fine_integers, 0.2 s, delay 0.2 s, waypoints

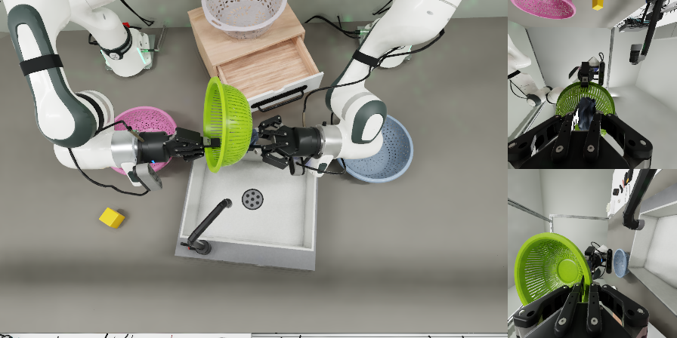R 542 -90 372, -6 100 -6, 5 -6 -100, 12. L 542 -9 385, 11 -94 32, 99 12 -1, 31. Camera 843 23 1026, -34 -3 -94, 1 100 -4
54156,-9047,37224,-16314,-943,105,1235,54228,-928,38489,8925,10147,-12536,3081

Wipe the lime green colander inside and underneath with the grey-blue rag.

53918,-9119,37267,-16253,-965,212,0,56876,847,43828,8910,9618,-12727,0
